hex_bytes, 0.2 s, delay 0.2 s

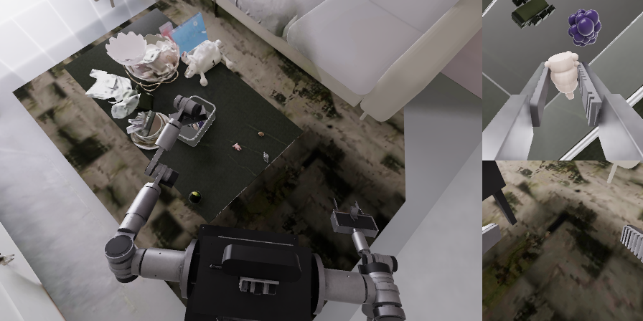R 487 1108 207, 12 61 78, 99 -2 -13, 92. L -218 1137 602, 4 98 18, 96 -9 26, 21. Camera 1223, 1 94 34, 100 -2 0

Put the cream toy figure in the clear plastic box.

8008008008008008000007E47EA8B37F480D803FFF
